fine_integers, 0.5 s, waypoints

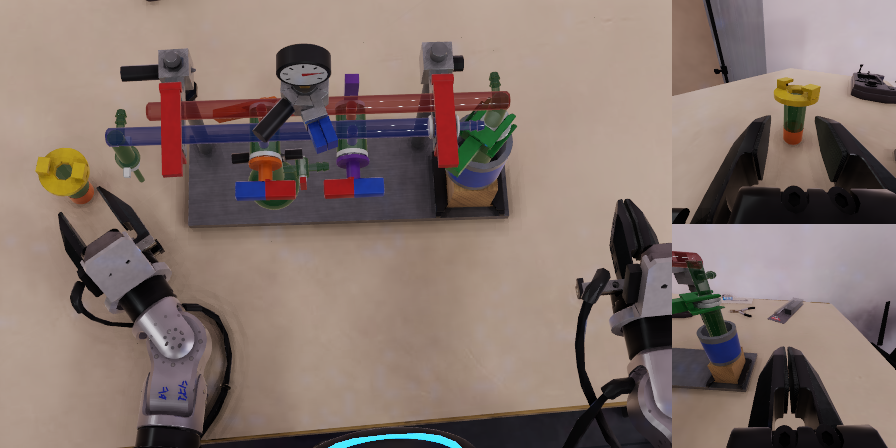R 300 -241 163, 99 2 -14, 3 -100 3, 3. L 369 262 56, 84 54 -1, 54 -84 2, 42. Camera 82 29 927, 28 -2 -96, -6 -100 0
30022,-24125,16303,23589,650,20600,329,36871,26223,5630,-19074,-5823,-18976,4215

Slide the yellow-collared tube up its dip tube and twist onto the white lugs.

29913,-24626,16220,23938,191,20526,218,40393,27969,3906,-18904,-5561,-19133,4222
